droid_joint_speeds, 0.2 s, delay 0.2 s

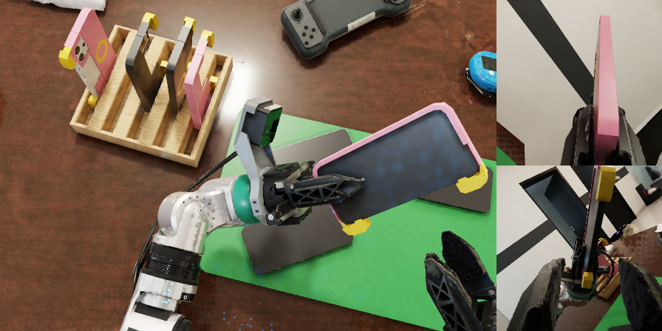R joints 8 -16 -30 -32 73 45 43, 230 -142 227, 69 66 29, 65 -38 -66, 45. L joints -37 -1 10 16 -46 55 -66, 283 -49 216, 15 -82 56, -64 35 69, 10. Camera 120 25 705, 31 7 -95, 22 -98 0

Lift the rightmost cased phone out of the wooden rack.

[0.00, -0.01, -0.01, 0.00, 0.02, 0.00, 0.00, 0.42, 0.03, -0.02, -0.01, -0.03, 0.00, -0.03, 0.02, 1.00]
